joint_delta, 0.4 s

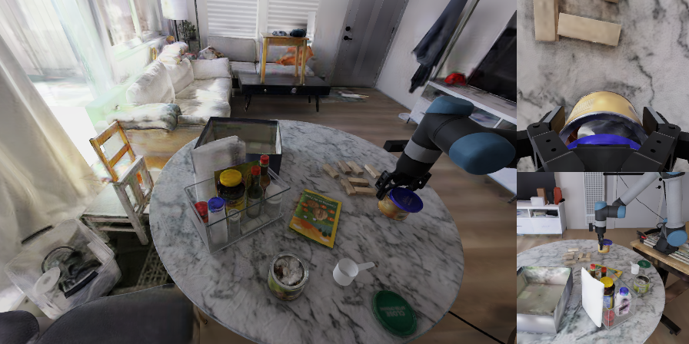R joints -224 -75 120 -135 -90 -12, 442 -239 72, 0 0 -100, -52 -85 0, 79. Camera 359 396 516, 59 -51 -63, -62 -78 6

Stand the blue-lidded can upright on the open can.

R564400510589500475460
